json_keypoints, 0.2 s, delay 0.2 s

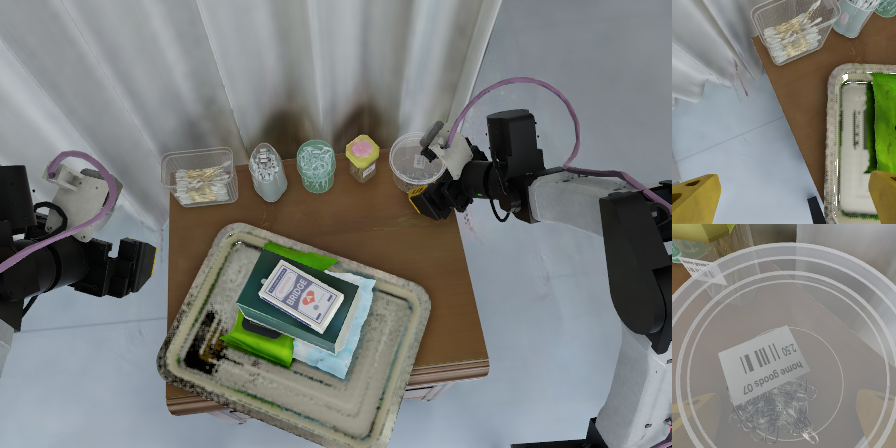R 460 -144 22, 47 60 -65, 79 -61 0, 76. L 298 300 201, 49 -18 -85, -34 -94 0, 85. Camera 16 26 847, 41 -1 -91, -7 -100 -2
{"right": {"points": [404.5, -216.9, 99.2, 422.3, -114.9, 21.6, 498.5, -173.9, 21.5]}, "left": {"points": [238.3, 322.0, 302.9, 279.8, 250.7, 201.1, 315.6, 349.5, 200.8]}}

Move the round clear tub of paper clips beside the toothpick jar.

{"right": {"points": [404.8, -216.1, 99.5, 424.2, -115.2, 21.7, 498.4, -172.8, 22.1]}, "left": {"points": [238.2, 322.1, 303.0, 279.8, 250.8, 201.3, 315.5, 349.6, 200.9]}}
